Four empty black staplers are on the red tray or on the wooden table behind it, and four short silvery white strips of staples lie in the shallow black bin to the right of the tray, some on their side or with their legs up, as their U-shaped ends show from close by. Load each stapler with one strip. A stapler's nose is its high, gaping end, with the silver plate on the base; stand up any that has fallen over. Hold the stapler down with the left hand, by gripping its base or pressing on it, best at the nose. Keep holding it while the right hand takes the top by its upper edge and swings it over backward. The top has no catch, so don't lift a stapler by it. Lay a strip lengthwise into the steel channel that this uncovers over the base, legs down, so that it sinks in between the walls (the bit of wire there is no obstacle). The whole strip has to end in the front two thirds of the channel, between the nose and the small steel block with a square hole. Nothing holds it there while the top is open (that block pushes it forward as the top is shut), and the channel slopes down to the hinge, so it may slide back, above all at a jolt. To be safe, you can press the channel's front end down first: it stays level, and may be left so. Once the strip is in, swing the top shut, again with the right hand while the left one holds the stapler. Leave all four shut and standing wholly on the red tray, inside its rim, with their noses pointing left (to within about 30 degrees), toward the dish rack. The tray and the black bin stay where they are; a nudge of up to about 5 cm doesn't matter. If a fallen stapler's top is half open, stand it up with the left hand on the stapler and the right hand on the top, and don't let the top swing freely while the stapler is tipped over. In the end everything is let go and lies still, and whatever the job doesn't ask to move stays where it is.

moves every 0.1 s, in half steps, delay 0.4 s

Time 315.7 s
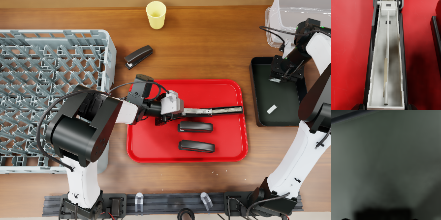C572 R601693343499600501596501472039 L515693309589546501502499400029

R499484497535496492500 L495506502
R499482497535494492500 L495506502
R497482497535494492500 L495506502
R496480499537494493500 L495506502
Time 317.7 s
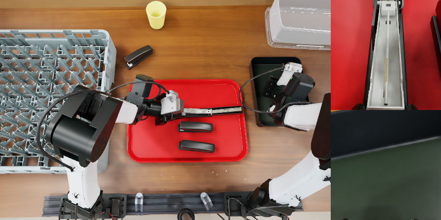C572 R600692342519559578597500476039 L515693309589546501502499400029

R503508503 L495506502
R504506501 L495506502
R502506501 L495506502
R502506501 L495506502
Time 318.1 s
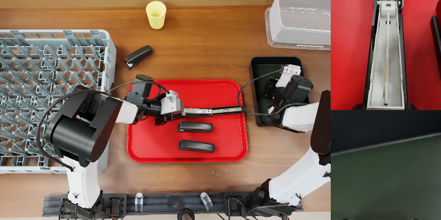C572 R600693343519558579597500477039 L515693309589546501502499400029

R502506501 L495506502
R502506501 L495506502
R502506501 L495506502
R502506501 L495506502
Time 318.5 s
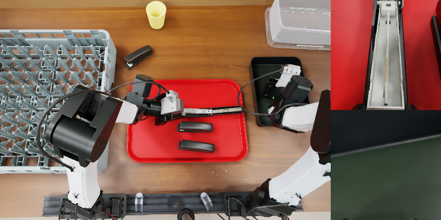C572 R600693343519557580597500477039 L515693309589546501502499400029

R502506501 L495506502
R502504501 L495506502
R500504500 L495506502
R501504498 L495506502
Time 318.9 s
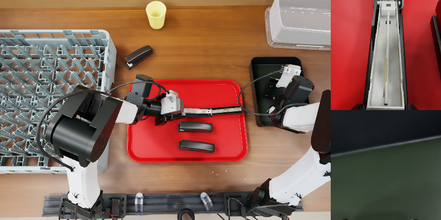C572 R600693343517557580598501479039 L515693309589546501502499400029

R501504498 L495506502
L495506502
L495506502
R500500500 L495506502
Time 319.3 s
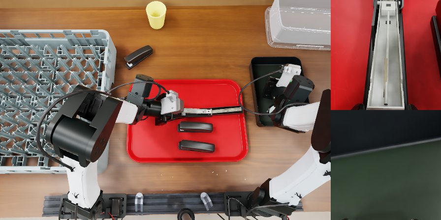C572 R600693343517557580598501479039 L515693309589546501502499400029

R500498500500502500514 L495506502
R500498500500502500513 L495506502
R498498499500500500507 L495506502
R496498500 L495506502
R496498500 L495506502
R496498500 L495506502
R496498500 L495506502
